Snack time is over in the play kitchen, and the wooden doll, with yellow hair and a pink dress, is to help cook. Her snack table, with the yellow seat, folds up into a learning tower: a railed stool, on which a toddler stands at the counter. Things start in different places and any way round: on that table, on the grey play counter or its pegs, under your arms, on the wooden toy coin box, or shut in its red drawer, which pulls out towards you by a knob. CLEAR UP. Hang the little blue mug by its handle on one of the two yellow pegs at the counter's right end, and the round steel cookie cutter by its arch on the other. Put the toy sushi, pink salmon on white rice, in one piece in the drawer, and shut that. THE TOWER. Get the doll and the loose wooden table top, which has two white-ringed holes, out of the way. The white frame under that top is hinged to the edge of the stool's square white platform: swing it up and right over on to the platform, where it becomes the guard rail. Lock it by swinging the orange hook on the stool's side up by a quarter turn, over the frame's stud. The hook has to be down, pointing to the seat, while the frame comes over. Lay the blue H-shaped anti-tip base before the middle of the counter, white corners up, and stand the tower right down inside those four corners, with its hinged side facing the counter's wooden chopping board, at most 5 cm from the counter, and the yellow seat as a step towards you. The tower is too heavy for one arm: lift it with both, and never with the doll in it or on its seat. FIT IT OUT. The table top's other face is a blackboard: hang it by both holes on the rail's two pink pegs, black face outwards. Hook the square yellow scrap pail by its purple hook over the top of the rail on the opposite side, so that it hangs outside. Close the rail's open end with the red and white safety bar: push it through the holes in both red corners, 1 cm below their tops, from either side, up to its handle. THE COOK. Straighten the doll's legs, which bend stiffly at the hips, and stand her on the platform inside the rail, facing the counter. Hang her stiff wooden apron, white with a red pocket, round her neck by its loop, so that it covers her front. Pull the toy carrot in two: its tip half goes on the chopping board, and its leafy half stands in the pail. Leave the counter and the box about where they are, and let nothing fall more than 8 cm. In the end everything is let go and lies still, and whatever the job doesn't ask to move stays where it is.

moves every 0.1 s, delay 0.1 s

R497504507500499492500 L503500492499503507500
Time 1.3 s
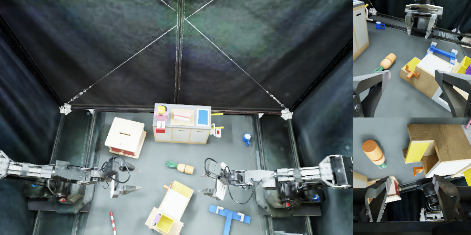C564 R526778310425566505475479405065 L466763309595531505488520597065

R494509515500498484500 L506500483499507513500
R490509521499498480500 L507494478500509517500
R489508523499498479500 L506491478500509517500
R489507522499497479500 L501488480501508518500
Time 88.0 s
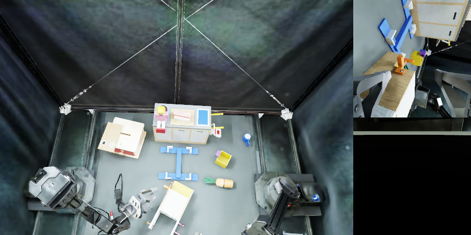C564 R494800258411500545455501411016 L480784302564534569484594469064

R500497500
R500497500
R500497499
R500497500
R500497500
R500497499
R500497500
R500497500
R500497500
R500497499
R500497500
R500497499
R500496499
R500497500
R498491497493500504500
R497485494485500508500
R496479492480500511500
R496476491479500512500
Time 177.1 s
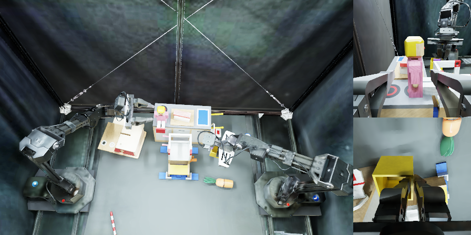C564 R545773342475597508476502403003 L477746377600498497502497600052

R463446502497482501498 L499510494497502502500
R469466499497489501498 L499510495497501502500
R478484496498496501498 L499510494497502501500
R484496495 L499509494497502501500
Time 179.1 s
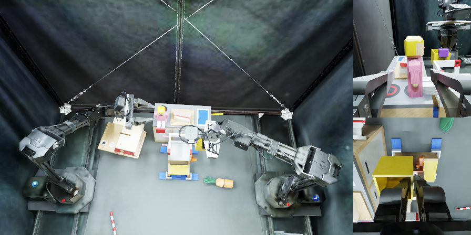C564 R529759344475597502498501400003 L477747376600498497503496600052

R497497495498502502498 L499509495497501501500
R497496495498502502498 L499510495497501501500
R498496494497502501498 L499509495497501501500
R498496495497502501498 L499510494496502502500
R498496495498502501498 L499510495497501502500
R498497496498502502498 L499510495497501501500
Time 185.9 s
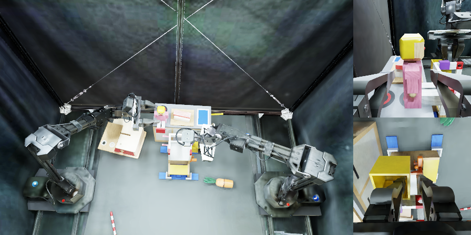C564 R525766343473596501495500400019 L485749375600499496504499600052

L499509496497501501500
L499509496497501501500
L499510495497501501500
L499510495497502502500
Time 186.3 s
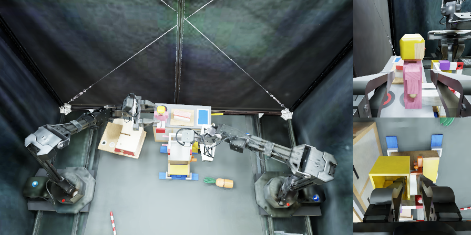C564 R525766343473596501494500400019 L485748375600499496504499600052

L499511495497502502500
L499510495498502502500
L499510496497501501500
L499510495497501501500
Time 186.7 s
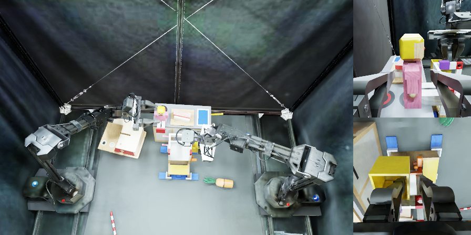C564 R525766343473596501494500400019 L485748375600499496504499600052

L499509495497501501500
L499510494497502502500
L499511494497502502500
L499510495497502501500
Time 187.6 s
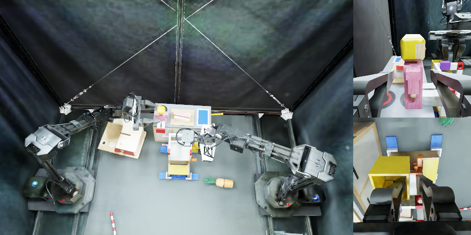C564 R525766343473596501494500400019 L485748376600499497503499600052

L499510494497502501460
L499510495497501501462
L499509495498501501476
L499510495497501501476
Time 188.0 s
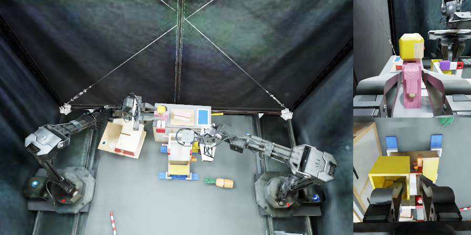C564 R525766343473596501494500400019 L485749375600499496504499600026

L499509495497502501476
L499510494497502502490
L499510494497502502490
L499509495497501501490
L499510495497501501490
L499510495497502501490
L499510494497502501490
L499510494497502502490
L498510494497501502490
L499510495497502501490
L499510495497501502490
L499510494497502502490
L499510495497502501490
L498509495498501501490
L499497494498501502490
L499485494497502502490
R503486500 L501472486503504502490
R507473500 L502464479509505502490
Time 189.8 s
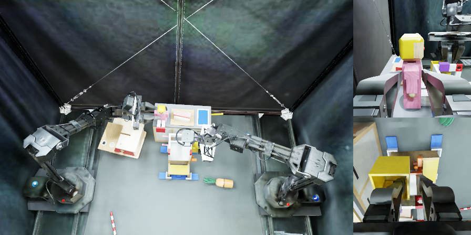C564 R525766343473596501495500400019 L485746375600500496504500600026

R504466493504495501500 L505472467513509504490
R500466485507491502500 L507481460515511506490
R497478486506492502500 L505493470510508505490
R493486480508490503500 L505495469510508505490
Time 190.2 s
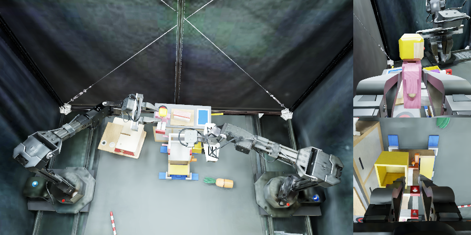C564 R527757340473596504500504400019 L487736366599506488513484598026

R490491477511487503500 L505495466512509507490
R491495479508489502500 L504495472509508505490
R492498476509488501537 L505495468509509505490
R491498476511487502537 L505497466511510507490
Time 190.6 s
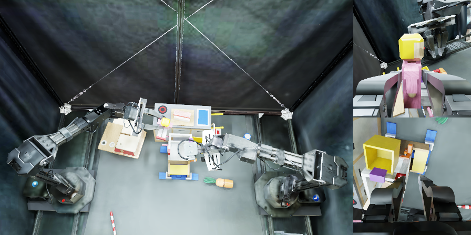C564 R525753333469595509512513402019 L489733357597513481522472593026

R489496469513484503523 L506499460514511508490
R488496465514483503505 L508500456516512508490
R488496467514484503500 L507506456516512508490
R488496468514484502500 L507510457516511509490
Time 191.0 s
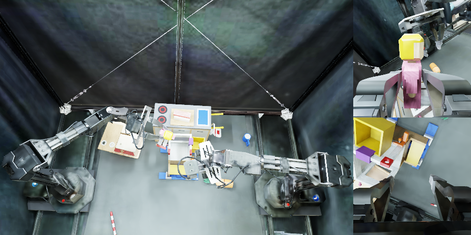C564 R522752324463591517527528408055 L491731345593524473535459584026

R488497469514484502500 L507516460515510509490
R489496469514484503500 L507521461515511509490
R492499479509489502500 L504518473510507506490
R492497480509490502500 L503520476509506506490
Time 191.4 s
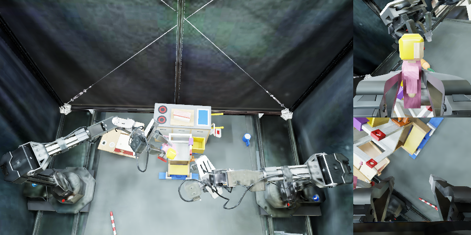C564 R518750311455586524544545422056 L495735329585540466552445566026

R492497480510490502500 L503526475511507506490
R492498479509490502500 L503527475509507507490
R492500477509489501500 L503532472509507508490
R491501478510489501500 L503538472510507509490
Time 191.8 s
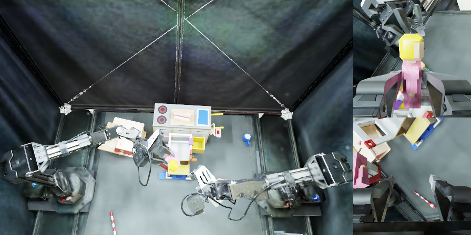C564 R516748304449582527551554433056 L497739321581547465558439553026

R492502479510489501500 L503538474509507509490
R491501477510489501500 L502541473509507509490
R490500477511488501500 L502543472510507510490
R491501479510489501500 L502540474509506509490
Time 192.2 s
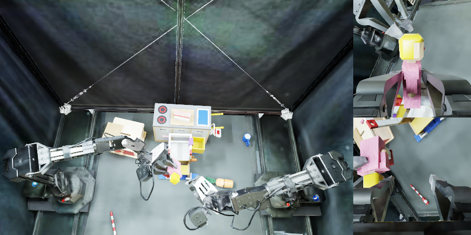C564 R513747297444578529558562447056 L499747312575556466566435539026

R489501479509489502500 L501539473509506509490
R487503481510490501500 L500538476509506509490
R487504483509491501500 L500537479509505509490
R490503486507492501500 L499532484507504507490
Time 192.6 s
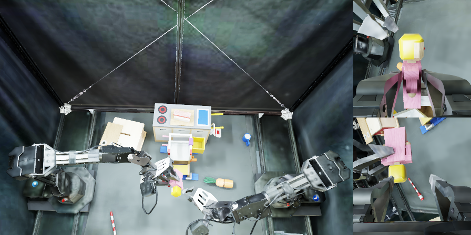C564 R511747291439574530561567459056 L500754304570564467572435527026

R488504493505495501500 L499522492504502505490
R488508498503497500500 L497517498501500504490
R488509500502498500500 L496514501500499504490
R489507502 L497513501500499504490
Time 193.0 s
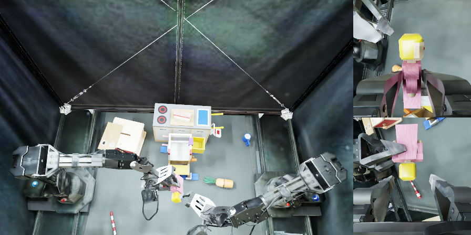C564 R508749288437572529563570467056 L501759299566568468574436519026

R490508504 L496513501500499504490
R491507505 L497512501500499504490
R491508505 L497512500499499504490
R491507505501500500500 L496512500499499504490
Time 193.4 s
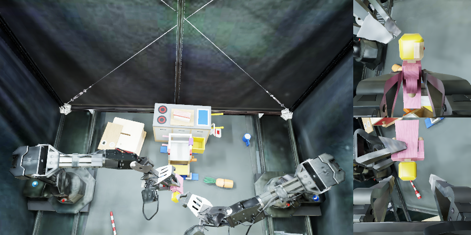C564 R505751288436571529564570468056 L501759300566568469575436519026

R493506503 L497511500499499503490
R495503503 L497511500500500503490
R496502502 L497512500500500503490
R496501502 L497512500500499503490
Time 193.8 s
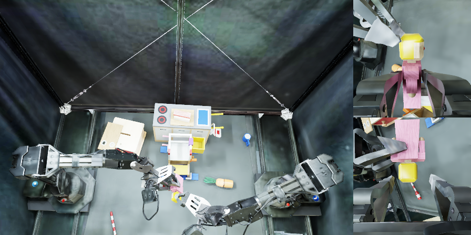C564 R504752289436571529564570468056 L501760300566568469575437520026

R497501502 L496512500499499504490
R497502502 L496512499499500504490
R497502502 L497512499499500503490
R497502502 L497512500500499503490
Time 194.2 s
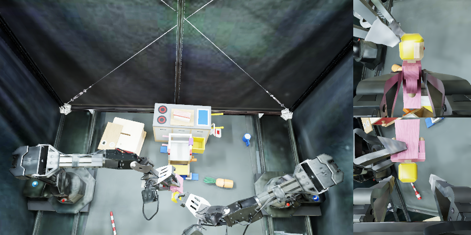C564 R504752289436571529564570468056 L501759300566568469575437519026

R497502502 L497512501500499503490
R497502502 L496512501500499503490
R497501503 L496512500499499504490
R497501502 L496512500499500504490
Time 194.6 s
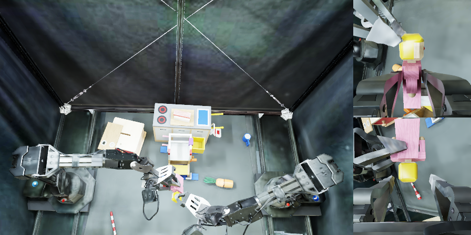C564 R504752289436571529564570468056 L501759300567568469574436520026

R497502502 L496512500499500504490
R497501502 L496511501500499503490
R497502503 L497512501500499503490
R497502502 L497512501500499503490
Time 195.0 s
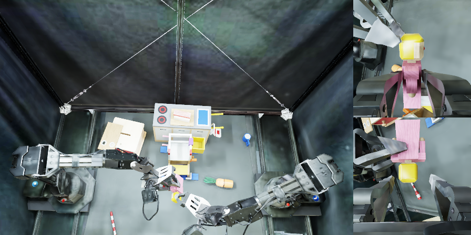C564 R504752289436571529564570468056 L501760299566568468575437520026

R497502502 L496512500500500504490
R497501502 L496511500499500504490
R497500503 L496511499499500504490
R497501502 L497511500500499503490
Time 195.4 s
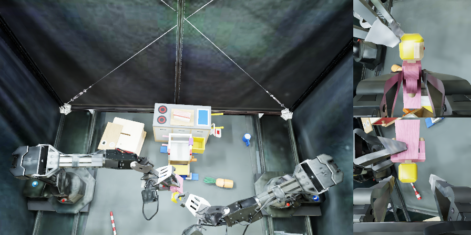C564 R504752289436571529564570468056 L501760299566568468575437519026

R497501503 L498511502500499503490
R497502502 L498511501500499503490
R497500502 L497511500499499503490
R497502502 L497511500499499503490
R494503504 L497511500499499503490
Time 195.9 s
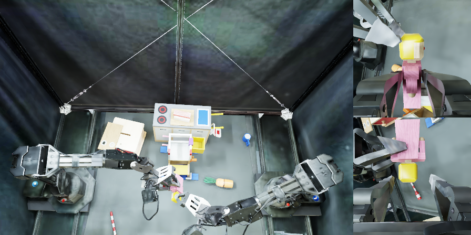C564 R504752289436571529564570468056 L501760300566568469575436519026

R491505506501499500500 L497512500499499503490
R489505508 L497511501500499503490
R492504507 L496512501500500504490
R492504506501500499500 L496513500500500504490
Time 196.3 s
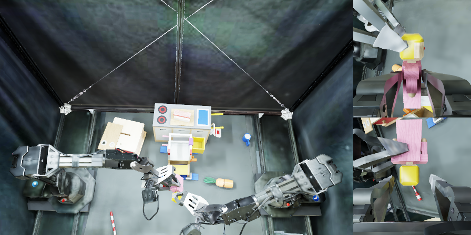C564 R502753290436571529564570469056 L501759300566568469574436520026

R492503505 L496512500499499504490
R491503505500499499500 L497511501500499503490
R490504506 L497511501
R492502505 L497511500500499503490
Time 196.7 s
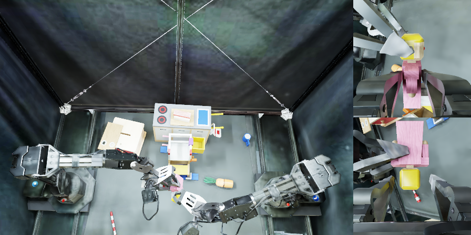C564 R501755291437572528565569469056 L501760300566568469575437519026

R494500503 L497512500499499503490
R496499501 L497512500499499503490
R496500501 L496512500499500504490
R496499501 L496512501500500504490
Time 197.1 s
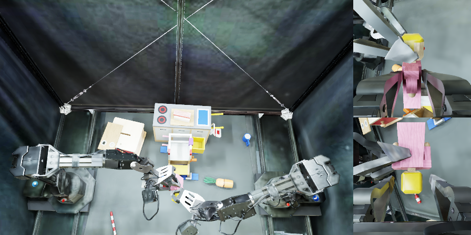C564 R500755292437572528565569469056 L501759300566568469575436520026

R496499501 L496512500500500503490
R496500501 L497512502500499503490
R495499501 L497512501500499503490
R497500501 L497512501500499503490
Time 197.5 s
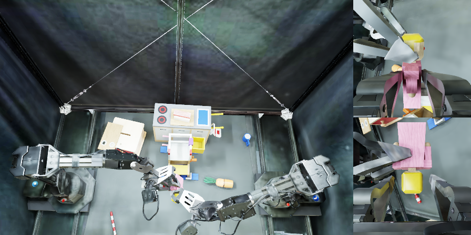C564 R500755292437572528566569469056 L501759299566568469575436520026

R498500501 L496511500500500503490
R499499501 L496512500500500504490
R498500501 L496512500500500504490
L496512500500500503490
R499499501 L497511500499499503490
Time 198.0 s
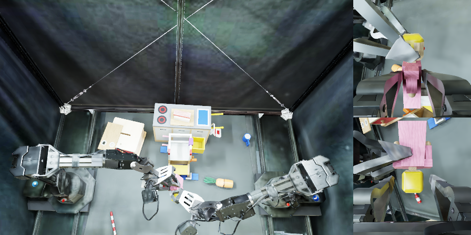C564 R499755292437572528566569469056 L501760300566568469575436519026

L497511501499499503490
L497511500499499503490
R499499501 L496513500500500504490
R499499501 L496511501500500503490
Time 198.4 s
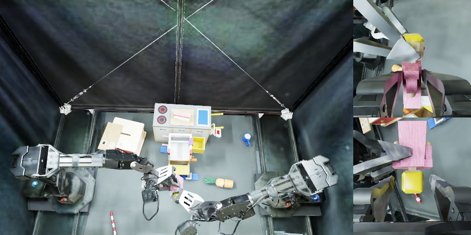C564 R499755292437572528566569469056 L501759299566568469575436520026

L497511501500499503490
L497511501500499503490
L497511501500499503490
L496513500499500504490
L496513500499500504490
L496512501499499504490
L496512501500499503490
L497512501500499503490
R500500500500500500460 L497512501500499503490
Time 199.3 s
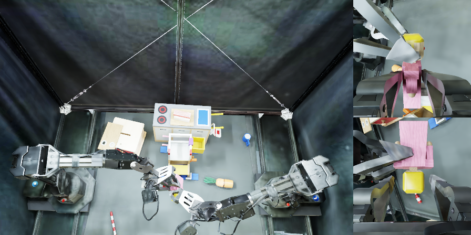C564 R499755292437572528565569470056 L501759299566568469575436520026

R500501501500500499460 L496512501500499504490
R500500500500500500460 L496513501500500504490
R499499502500500500469 L496511501499499503490
R499498502500500500469 L497512500499499503490
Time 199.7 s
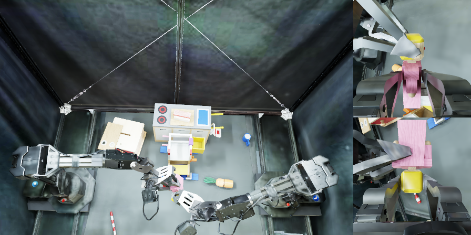C564 R499756292437573528566569469032 L501759300566568469575436519026

R499498501500500500469 L496511501499499503490
R499498501 L496512501500500504490
L496512501500500504490
R499498502 L496512501500499504490
R499499501 L497512501500499503490
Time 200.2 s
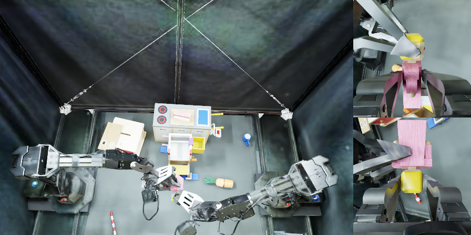C564 R499756292438573528566568469032 L501759299566568469575436520026

R499498501 L497512501500499503490
R499498501 L496512500499500503490
R499499502 L496512500499500504490
R499499502 L496512500499500504490
L496512501500499503490
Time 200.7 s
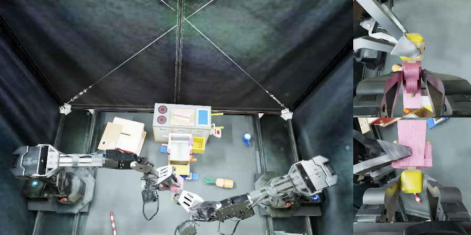C564 R499756292438573528566568469032 L501759300566568469575436520026

L497512501500499503490
L496512500500500504490
L496512500500500504490
L496512501500499504490
L497511501500499503490
L497512500500500503490
L497512500499500503518
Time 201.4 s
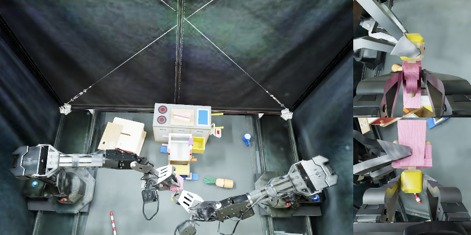C564 R499756292438573528566568469032 L501759300566568469575436519026

L497511500499499503518
L496512500499499503514
R501500498 L496512501500499504500
R501499496 L496513501500500504500
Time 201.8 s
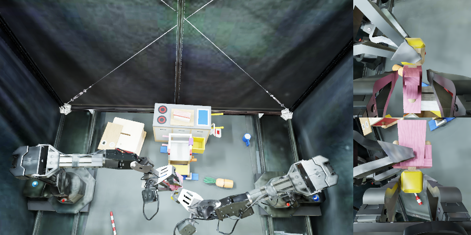C564 R499755293437573529566569469032 L501759300567568469574436520042

R502500496 L496513500500500504500
R502500496 L496512501500500503500
R501500496 L487502505500499503500
R501499496 L477491509499499504500
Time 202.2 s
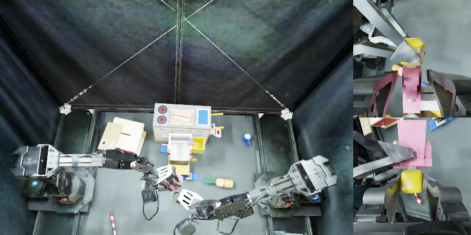C564 R499755293437573529566569469032 L501759300566568469575436519042

R502501496 L470486516494496504500
R501499497 L468488524489492504500
R509508487501499500490 L473497523487490505500
R517518478503498499490 L478502518486491505500
